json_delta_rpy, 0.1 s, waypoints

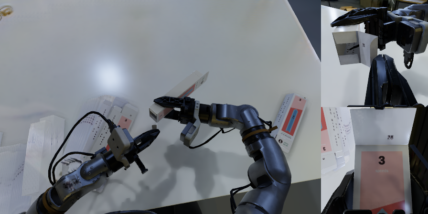R 319 -49 135, 29 96 -4, 13 0 99, 49. L 247 -33 142, 49 -87 -9, -86 -50 10, 0. Camera 88 -28 653, 41 -5 -91, -11 -99 0

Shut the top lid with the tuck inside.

{"right": {"position": {"x": -1.0, "y": 0.5, "z": 0.4}, "rotation": {"roll": 0.0, "pitch": 0.1, "yaw": 0.6}, "grip": 0.45}, "left": {"position": {"x": 13.6, "y": 8.9, "z": 1.1}, "rotation": {"roll": -0.2, "pitch": -0.4, "yaw": 0.4}}}
